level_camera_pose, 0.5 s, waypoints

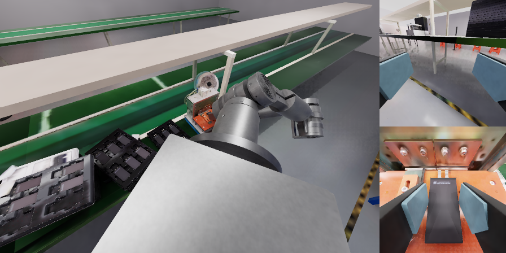R 168 647 672, -39 71 59, 83 0 55, 41. L -447 808 -306, -92 2 39, 39 -1 92, 82. Base. Head -67 50. Camera 784, 1 76 65, 100 -1 0
R542662418461571559583500555041 L388702174408502539539499592082 B500500500 E500500

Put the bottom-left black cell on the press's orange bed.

R541662419462571559584500554035 E501500
